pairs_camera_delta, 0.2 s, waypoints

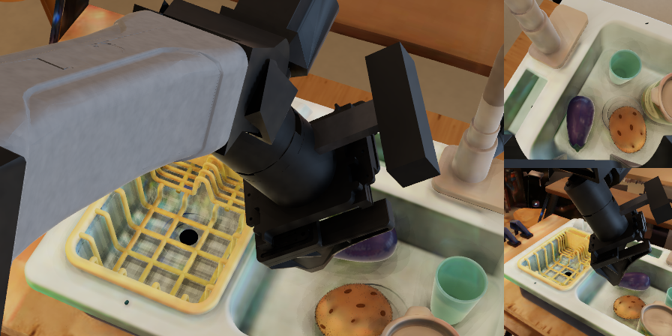R 45 54 626, 54 42 73, 7 84 -54, 49. Camera 618, 0 -59 -81

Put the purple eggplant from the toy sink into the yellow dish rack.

position x=+22 y=+4 z=+30 rotation rx=+2.0 ry=-0.3 rz=-1.3 grip=+1
